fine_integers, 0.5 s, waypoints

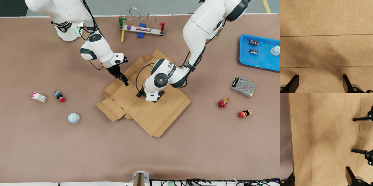R 430 -98 41, 34 35 -87, 60 64 49, 88. L 467 32 5, -22 -23 -95, 71 -70 0, 85. Camera 875 20 1044, -35 -1 -94, 0 100 -1
42982,-9792,4115,10603,26689,6935,8845,46683,3209,534,27443,11537,-4546,8544

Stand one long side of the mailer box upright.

44676,-8104,4513,11238,27997,4074,8770,46376,3006,-568,27421,11531,-4736,8527
